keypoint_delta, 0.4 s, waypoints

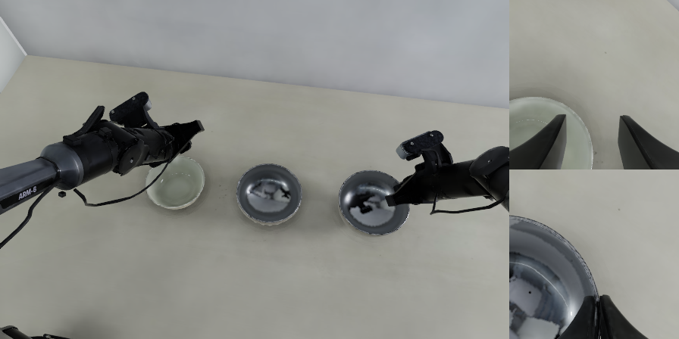R 296 640 329, -25 90 36, 91 8 41, 4. L -155 592 404, 20 80 57, 88 -40 25, 36. Camera 728, 0 86 50, 100 0 0

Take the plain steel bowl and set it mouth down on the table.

R477478503560473572552459564 L555479480543440524564482517
